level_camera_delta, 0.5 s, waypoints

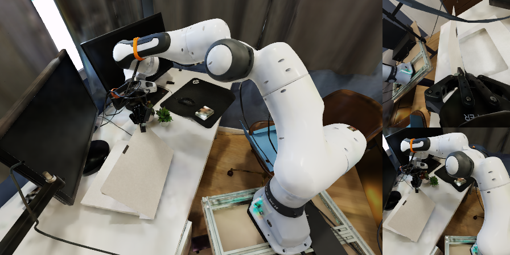R -211 531 480, 18 58 -79, -80 56 23, 3. Camera 733, 0 73 68, 100 0 0

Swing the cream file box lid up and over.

R498500502501501501524
